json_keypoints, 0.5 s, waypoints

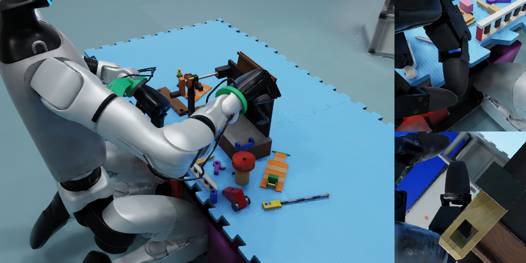R 396 -177 156, 60 -43 -67, 69 71 16, 14, tips 8 76 123, 4 99 117, -42 46 51. L 194 60 26, -46 -16 -87, -40 92 4, 0, tips -2 -88 122, -3 -94 119, -46 -48 60. Camera -94 -681 655, 41 67 -62, 85 -53 0
{"right": {"points": [323.7, -124.7, 235.7, 384.6, -188.7, 152.8, 407.8, -164.8, 158.3], "thumb": [7.5, 76.0, 123.4], "index": [4.3, 98.8, 116.9], "middle": [-42.2, 45.9, 50.9]}, "left": {"points": [250.1, 79.8, 130.5, 190.4, 69.4, 26.5, 198.4, 51.1, 25.7], "thumb": [-2.4, -87.7, 122.4], "index": [-3.1, -93.7, 119.1], "middle": [-46.1, -47.8, 60.0]}}

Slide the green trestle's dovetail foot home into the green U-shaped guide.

{"right": {"points": [338.8, -185.6, 157.6, 348.4, -251.3, 55.6, 383.4, -232.5, 54.5], "thumb": [7.5, 76.1, 123.4], "index": [4.4, 98.7, 116.9]}, "left": {"points": [230.5, 25.9, 146.7, 201.1, 47.7, 31.9, 205.2, 28.3, 29.0], "thumb": [-2.3, -87.7, 122.3]}}
